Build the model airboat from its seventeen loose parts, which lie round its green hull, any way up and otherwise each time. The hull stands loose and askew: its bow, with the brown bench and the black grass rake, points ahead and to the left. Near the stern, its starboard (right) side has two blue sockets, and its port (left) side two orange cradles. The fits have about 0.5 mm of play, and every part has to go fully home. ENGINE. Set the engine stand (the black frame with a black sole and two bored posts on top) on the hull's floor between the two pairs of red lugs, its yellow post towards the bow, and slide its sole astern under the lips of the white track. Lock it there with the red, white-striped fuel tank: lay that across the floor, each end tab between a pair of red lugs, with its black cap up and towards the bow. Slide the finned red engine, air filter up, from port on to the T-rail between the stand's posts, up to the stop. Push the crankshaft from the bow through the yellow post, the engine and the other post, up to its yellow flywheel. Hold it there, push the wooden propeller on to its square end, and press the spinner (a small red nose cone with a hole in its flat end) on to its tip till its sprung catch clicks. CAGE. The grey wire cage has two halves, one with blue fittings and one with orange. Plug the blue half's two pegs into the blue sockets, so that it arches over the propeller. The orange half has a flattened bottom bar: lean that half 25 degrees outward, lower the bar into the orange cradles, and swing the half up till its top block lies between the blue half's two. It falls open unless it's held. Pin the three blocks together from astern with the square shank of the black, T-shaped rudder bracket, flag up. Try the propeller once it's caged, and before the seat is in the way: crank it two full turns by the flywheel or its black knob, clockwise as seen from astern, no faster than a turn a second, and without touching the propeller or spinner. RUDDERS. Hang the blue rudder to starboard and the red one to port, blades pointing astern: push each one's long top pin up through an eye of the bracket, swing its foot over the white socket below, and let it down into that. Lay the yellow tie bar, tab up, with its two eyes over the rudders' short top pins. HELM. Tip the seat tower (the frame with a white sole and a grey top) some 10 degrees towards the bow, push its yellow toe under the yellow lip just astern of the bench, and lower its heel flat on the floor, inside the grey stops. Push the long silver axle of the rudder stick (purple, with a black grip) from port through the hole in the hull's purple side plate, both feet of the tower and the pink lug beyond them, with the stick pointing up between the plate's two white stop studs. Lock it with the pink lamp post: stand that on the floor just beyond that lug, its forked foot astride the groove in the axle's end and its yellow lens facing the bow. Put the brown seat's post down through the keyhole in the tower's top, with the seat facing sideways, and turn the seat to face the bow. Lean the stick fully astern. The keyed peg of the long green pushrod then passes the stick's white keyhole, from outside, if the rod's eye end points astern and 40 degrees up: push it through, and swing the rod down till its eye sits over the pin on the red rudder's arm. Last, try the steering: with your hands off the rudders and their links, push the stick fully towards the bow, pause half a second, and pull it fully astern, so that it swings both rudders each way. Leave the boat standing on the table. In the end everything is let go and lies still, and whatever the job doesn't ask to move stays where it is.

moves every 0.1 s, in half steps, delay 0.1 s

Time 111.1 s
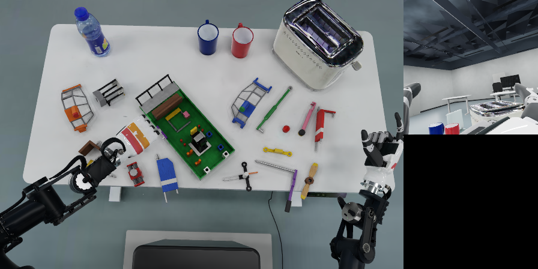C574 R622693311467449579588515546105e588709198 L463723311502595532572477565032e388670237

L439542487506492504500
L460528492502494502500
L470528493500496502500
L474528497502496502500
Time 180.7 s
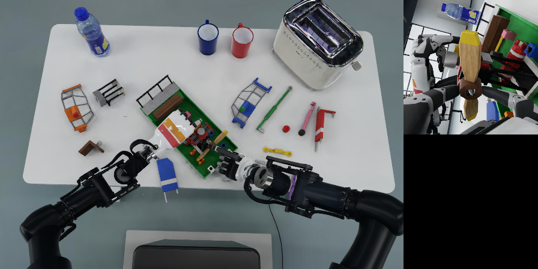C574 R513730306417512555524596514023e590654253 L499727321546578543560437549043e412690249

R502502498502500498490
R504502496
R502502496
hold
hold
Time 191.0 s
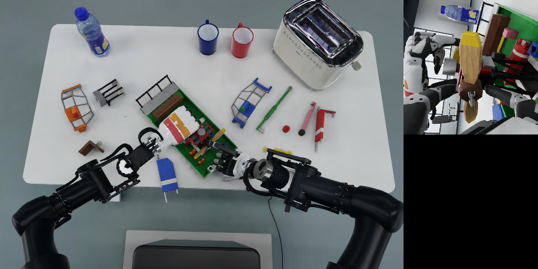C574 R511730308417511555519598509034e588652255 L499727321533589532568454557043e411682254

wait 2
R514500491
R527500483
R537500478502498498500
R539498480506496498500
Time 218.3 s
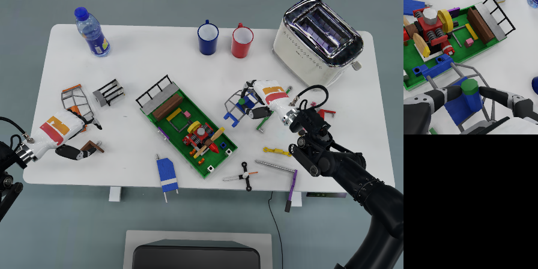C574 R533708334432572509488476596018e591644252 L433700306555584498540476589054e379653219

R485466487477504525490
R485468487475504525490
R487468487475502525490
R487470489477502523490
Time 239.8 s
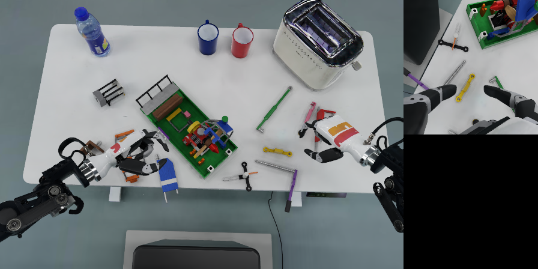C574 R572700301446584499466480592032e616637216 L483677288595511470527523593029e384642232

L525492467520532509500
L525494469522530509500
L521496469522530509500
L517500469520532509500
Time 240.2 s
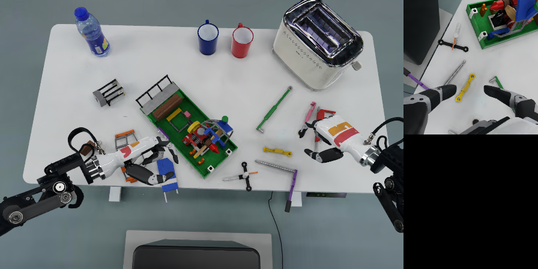C574 R572700301446584499466480592032e616637216 L488676280583525450549511586029e386642236

L513502473523530511500
L511504475523530511500
L507506476521530513500e509508516
L503510478521530513500e509508516
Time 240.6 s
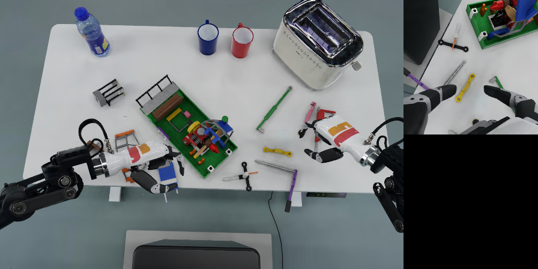C574 R572700301446584499466480592032e616637216 L490677275569539439565503576029e388641239

L497522478519528513500
L495520480519528513500
L491518482521528515500
L489520484523528515500
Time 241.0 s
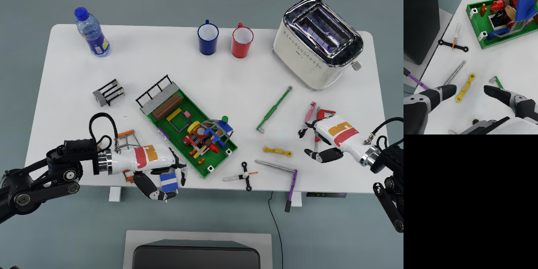C574 R572700301446584499466480592032e616637216 L489681269549556433581501559029e391641242

L487522487521528515500
L485524487521528517500
L483526489521528517500
L481526489521528517500e509506514
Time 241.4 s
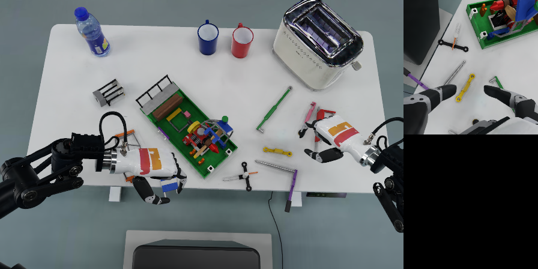C574 R572700301446584499466480592032e616637216 L486686266527571436591503542029e393641245

L482528493521528517500e509510514
L480534493519526517500
L478536499521526517500
L478532503523526517500
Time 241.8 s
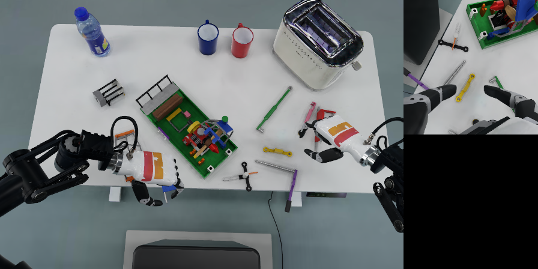C574 R572700301446584499466480592032e616637216 L482693265505583445597510524029e395641247

L478534511523524517500
L477538515523524519500
L471544525523524521500
L471544531523524519500
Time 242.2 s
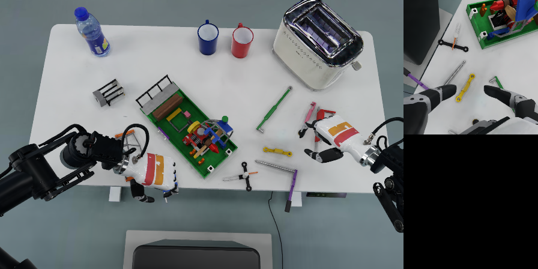C574 R572700301446584499466480592032e616637216 L477701268487590458597519511029e398639250

L470546537523522519500
L474536545527522519500
L489516532521516511500
L485526525517514511500
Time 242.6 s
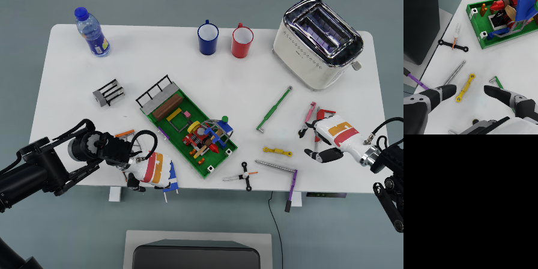C574 R572700301446584499466480592032e616637216 L470711275469592477595532501029e405633253

L471542533521518517500
L479530525513512511500
L481532523513512511500e525488511
L471544533521518517500e531488515
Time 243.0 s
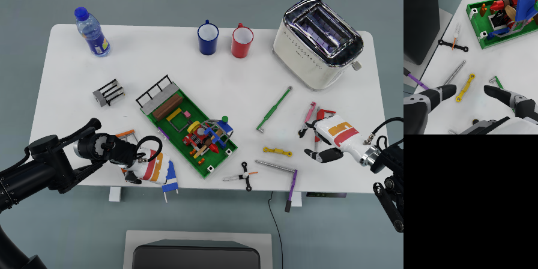C574 R572700301446584499466480592032e616637216 L466717280460591490591540497029e408633255

L485526527517516513500
L487526523513512511500
L479532527515514513500
L479534523515512511500
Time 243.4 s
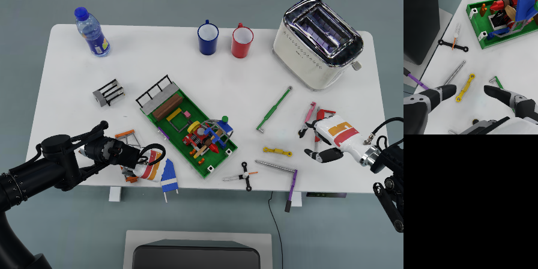C574 R572700301446584499466480592032e616637216 L461724286450587506586550493029e412632257

L488520511508506506500e520490507
L490516506506506506500e524486507
L497510516510510506500
L493514514508508508500
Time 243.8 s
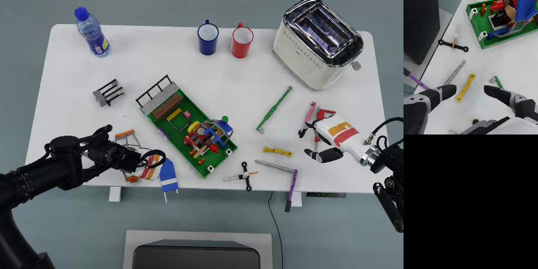C574 R572700301446584499466480592032e616637216 L458729289446582516583556491029e416631259

L492514508504506506500
L492514506504504504500
L492512506504502504500e516494505
L494510504502502504500e520492505
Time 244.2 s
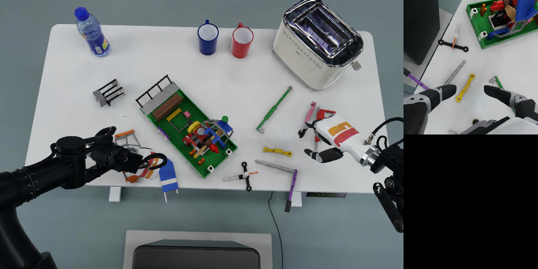C574 R572700301446584499466480592032e616637216 L455732291443580520580559491029e418631260

L500504508504506504500
L496506508504504504500
L496506504
L498504502
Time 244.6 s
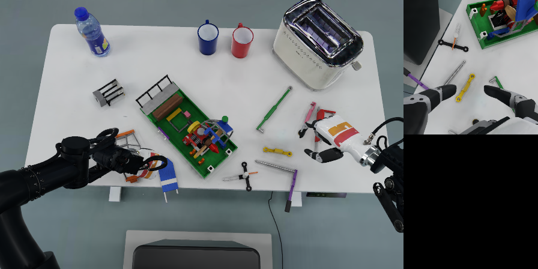C574 R572700301446584499466480592032e616637216 L456733292442578523579561491029e420631260

hold
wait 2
L490512500
L484522503502500500500
L482524503
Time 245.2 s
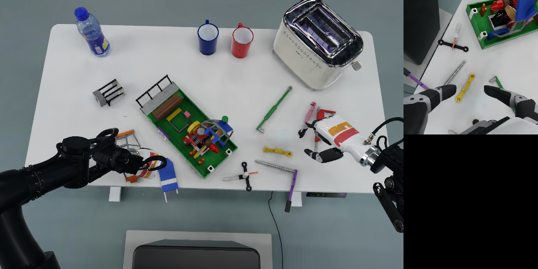C574 R572700301446584499466480592032e616637216 L454735293442578524579561491029e420632261

L484522503
L484520505
L484518505e508504504
L490512502e508498504
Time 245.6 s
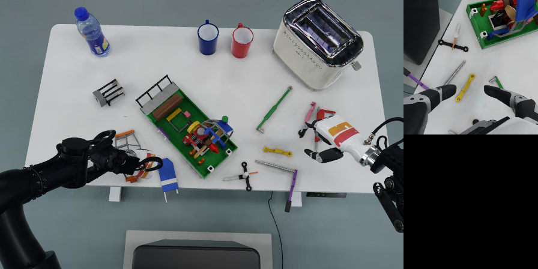C574 R572700301446584499466480592032e616637216 L450739293442578523579561491029e419634261

hold
L502498502500500500468
L502498502500500500468
L502498502500500500487
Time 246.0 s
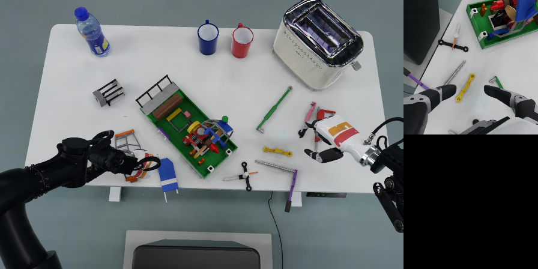C574 R572700301446584499466480592032e616637216 L450740293442578524579561491017e420634262

L502498500500500500487
L500498500502500500487
L500486500
L500474500
L498456502
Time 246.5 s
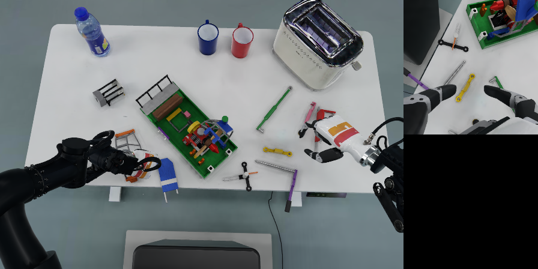C574 R572700301446584499466480592032e616637216 L451737293442578524578561491017e420632261

L498446502
L500464504
L500486504
hold
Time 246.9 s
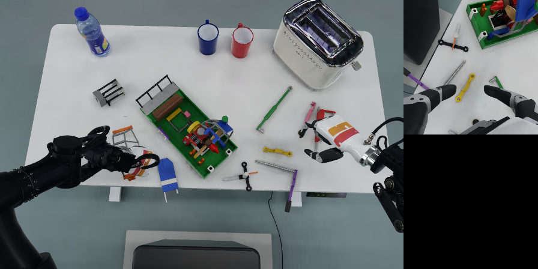C574 R572700301446584499466480592032e616637216 L451731294442578525578561491017e418628259

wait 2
L506490500495490486490
L514482497493482474490
L514478499493476470490
L512478495491476470490
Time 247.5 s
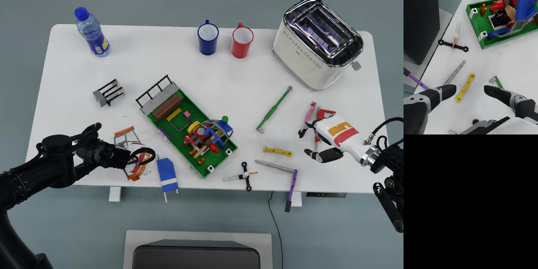C574 R572700301446584499466480592032e616637216 L454727293452586516587549497017e414628256

L512478495493476470490
L512480495493476470490
L514480495491476468490
L512480495491476470490
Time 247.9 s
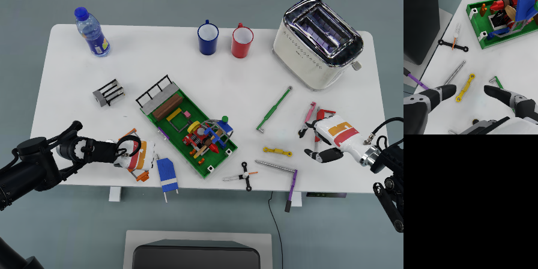C574 R572700301446584499466480592032e616637216 L457723293468595505594532508017e407629253

L510480496493476470490e471506479
L514480493493476470490
L514480495491478470490
L514480495491478470490
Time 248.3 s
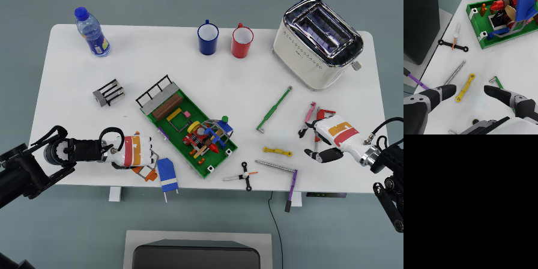C574 R572700301446584499466480592032e616637216 L461718292489599496597512523017e401631249

L512486493491476470490
L514486493491476470490
L514488491491476470490
L514490491491476470490
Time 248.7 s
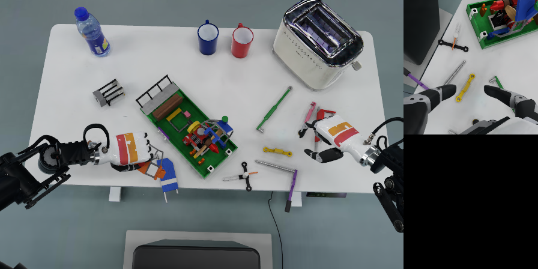C574 R572700301446584499466480592032e616637216 L464713291512599490592493538017e396634245

L514492491491476470490
L514494493491476470490
L514496491491478470490
L514498491491478470490e477536483
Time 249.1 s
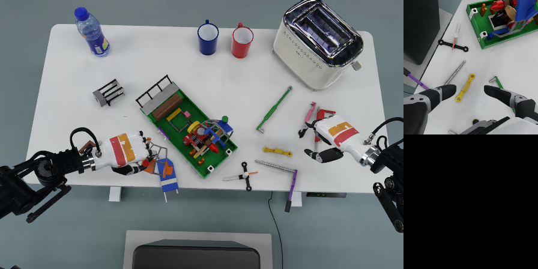C574 R572700301446584499466480592032e616637216 L468710291535593489581476554017e392638242

L514498491491476470490e477540483
L509508486487474471490
L511508485487476471490
L516506489489478468490
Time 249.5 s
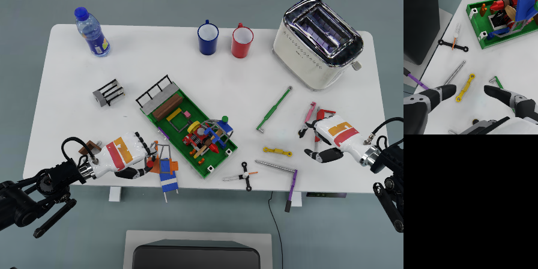C574 R572700301446584499466480592032e616637216 L471708290556582492564463567017e388644240

L518508489489478470490e488554491
L519510487489480470490e485564485
L511522479485478471490
L513522481485476471490
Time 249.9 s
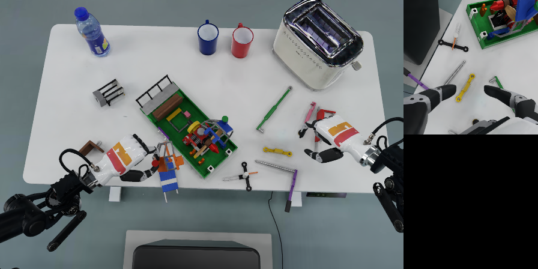C574 R572700301446584499466480592032e616637216 L475706290576565500541453578017e386656236

L515524479483478471490
L513534475481478469490
L517530477483478469490e505612434
L519532473481478469490
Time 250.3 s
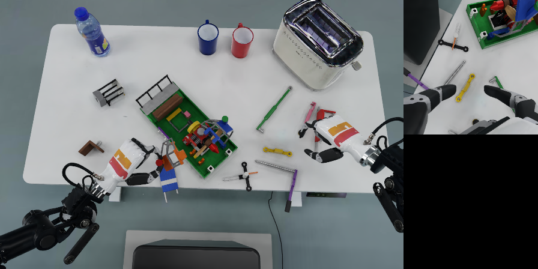C574 R572700301446584499466480592032e616637216 L477705290587548510517450585017e386675227

L525530477481478467490
L529522487485478467490
L526524493487486479490
L522522497492494490490e533552467
